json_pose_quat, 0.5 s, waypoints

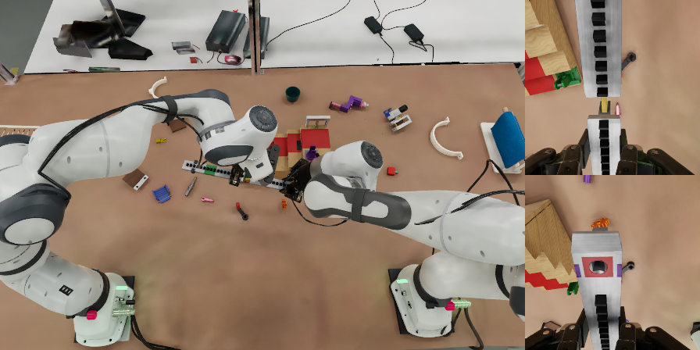R 282 -80 239, 16 52 -84, -97 23 -4, 33. L 321 78 247, 7 27 -96, -97 24 0, 33. Camera -157 -10 1206, 44 0 -90, -2 -100 -1
{"right": {"position": [0.282, -0.080, 0.239], "rotation": [0.233, -0.601, 0.748, 0.159], "gripper": 0.033}, "left": {"position": [0.321, 0.078, 0.247], "rotation": [0.112, -0.610, 0.779, 0.086], "gripper": 0.033}}

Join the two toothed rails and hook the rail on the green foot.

{"right": {"position": [0.278, -0.070, 0.240], "rotation": [0.237, -0.591, 0.753, 0.167], "gripper": 0.000}, "left": {"position": [0.316, 0.064, 0.249], "rotation": [0.102, -0.611, 0.782, 0.075], "gripper": 0.000}}
